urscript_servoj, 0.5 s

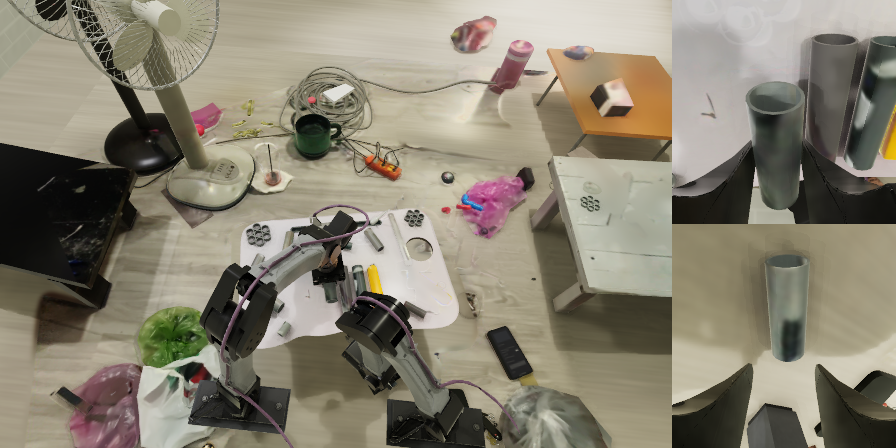R joints 54 136 23 28 19 16, 128 -133 -185, 31 -12 -94, 56 -78 29, 46. L joints -29 103 74 -47 -7 -42, 308 55 64, 26 -1 -97, 22 -97 7, 33. Camera -110 21 985, 55 3 -84, 9 -100 2
servoj([0.9447, 2.3734, 0.3978, 0.4917, 0.3300, 0.2785]) # right
rq_move(120) # right
servoj([-0.5071, 1.8053, 1.2897, -0.8218, -0.1153, -0.7251]) # left
rq_move(159) # left

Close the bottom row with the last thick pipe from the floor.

servoj([0.9063, 2.4736, 0.4386, 0.5240, 0.3239, 0.2474]) # right
rq_move(119) # right
servoj([-0.5105, 1.8516, 1.2847, -0.7998, -0.1119, -0.7029]) # left
rq_move(255) # left
